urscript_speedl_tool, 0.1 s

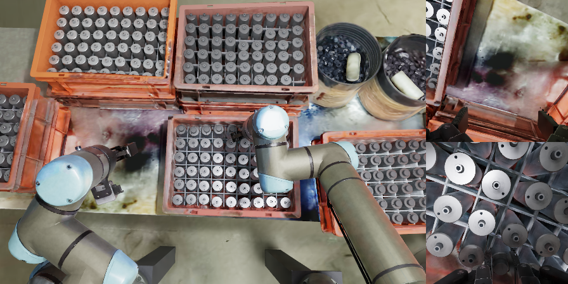R 94 912 241, -7 98 19, -94 0 -35, 23. L -281 749 143, -11 94 33, -95 0 -31, 88. Camera 1013, -2 97 22, 100 2 0

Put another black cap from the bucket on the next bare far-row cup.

speedl(in_tool([-0.030, 0.000, -0.160, 0.00, 0.00, 0.00]), a=5) # right
rq_move(163) # right
speedl(in_tool([0.000, 0.000, 0.000, 0.00, 0.00, 0.00]), a=5) # left
rq_move(1) # left
